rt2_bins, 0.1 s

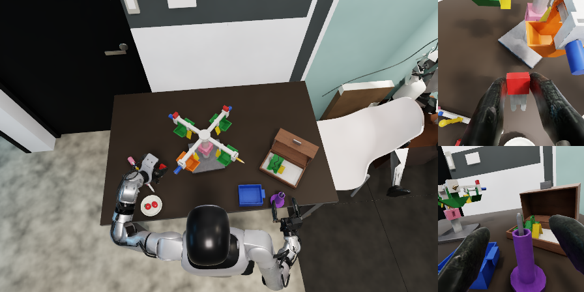R 180 -293 117, 98 9 18, 9 -100 0, 70. L 324 205 183, 59 -49 -64, -59 -81 8, 23. Camera -102 -7 1198, 45 -2 -89, -4 -100 1

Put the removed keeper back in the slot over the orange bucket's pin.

0 128 128 128 128 128 128 0 127 117 144 116 107 129 255
